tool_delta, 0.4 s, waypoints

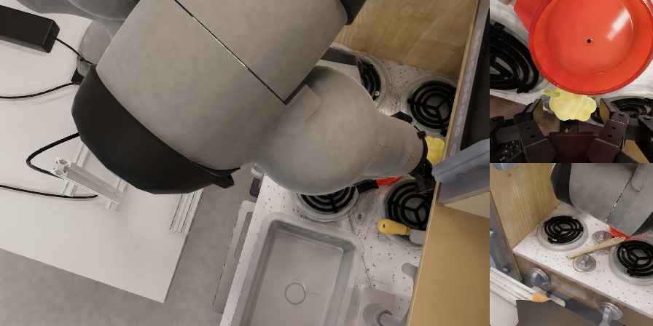R 321 799 192, 61 78 12, -27 6 96, 69. Camera 909, 0 98 22, 100 0 0

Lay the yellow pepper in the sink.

R500500512501500501501
